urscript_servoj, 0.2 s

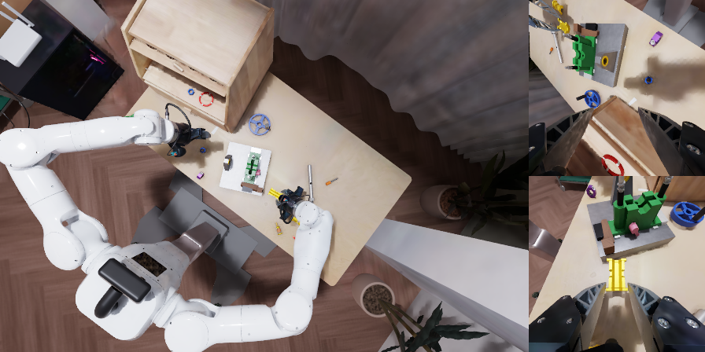R joints 2 -39 -34 -73 45 -7 58, 445 -220 72, -6 52 -85, 99 10 -1, 35. L joints -24 -29 37 -108 0 -8 -45, 454 176 186, 31 -31 -90, -54 72 -43, 70. Camera 429 -148 1280, 4 3 -100, 58 -81 0
servoj([0.0350, -0.6729, -0.6021, -1.2706, 0.7923, -0.1197, 1.0086]) # right
rq_move(152) # right
servoj([-0.4161, -0.5090, 0.6436, -1.8891, 0.0000, -0.1450, -0.7893]) # left
rq_move(48) # left

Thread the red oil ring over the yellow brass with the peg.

servoj([0.0560, -0.7507, -0.5811, -1.2337, 0.8017, -0.1100, 1.0551]) # right
rq_move(255) # right
servoj([-0.4343, -0.5800, 0.6398, -1.8092, 0.0325, -0.2051, -0.8347]) # left
rq_move(44) # left
